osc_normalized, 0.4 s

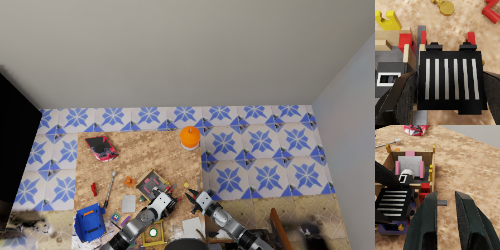R 284 -12 106, 65 72 -25, 74 -67 -1, 14. L 260 67 53, 51 -49 -71, -70 -71 0, 54. Camera 73 13 1146, 44 -3 -90, -3 -100 2

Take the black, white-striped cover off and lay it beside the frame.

[0.000, 0.000, 0.000, 0.000, 0.000, 0.000, 0.69, 0.003, -0.004, 0.010, 0.059, 0.077, -0.001, 0.67]
